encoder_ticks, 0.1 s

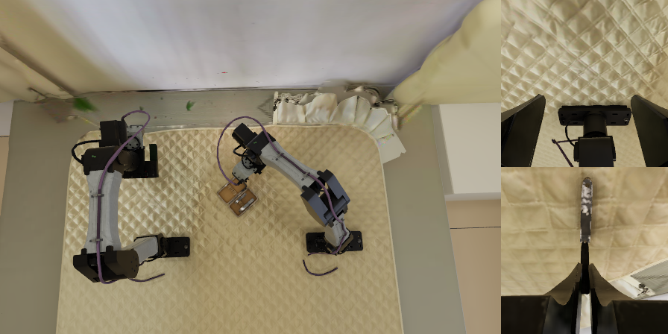R joints 42 119 90 -60 3 -91, 323 -79 50, 4 -4 -100, 73 68 0, 6. L joints 4 83 78 -75 1 5, 242 329 185, 18 0 -98, -1 -100 0, 86. Camera 70 -11 1111, 19 -1 -98, -3 -100 0
2524,3402,3071,1361,2085,1012,6,2098,2988,2937,1190,2056,2101,86

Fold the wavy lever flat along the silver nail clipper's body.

2571,3428,3061,1378,2173,1060,0,2098,2988,2937,1190,2056,2101,87
